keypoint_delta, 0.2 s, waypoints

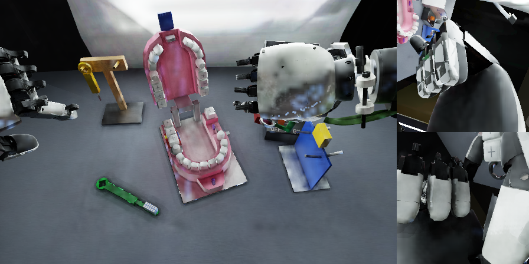R 101 321 277, -19 98 8, 97 20 -15, 20, tips 39 94 68, 40 50 74, 25 72 4, 39 72 -9, 54 69 -26. L -235 279 221, 39 92 0, 86 -36 35, 55, tips 28 -110 72, 31 -32 74, 17 -69 6, 32 -69 -7, 46 -70 -20. Camera 485, -4 81 59, 100 5 0

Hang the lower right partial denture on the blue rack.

R535483495508501493469495494t500500500i500500500 L500500500504498502496501499t500500500i500500500
